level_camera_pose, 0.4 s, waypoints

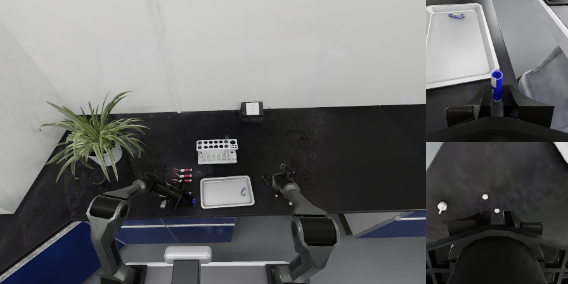R 281 865 410, 17 94 29, -71 -9 70, 19. L -130 875 350, 74 65 -16, -16 -6 -98, 12. Camera 921, -2 77 63, 100 3 0
R570716352517594529429491570019 L468719338574565484484494402012

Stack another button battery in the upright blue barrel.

R572721351519595526429495570020 L468719337575564483483494402000
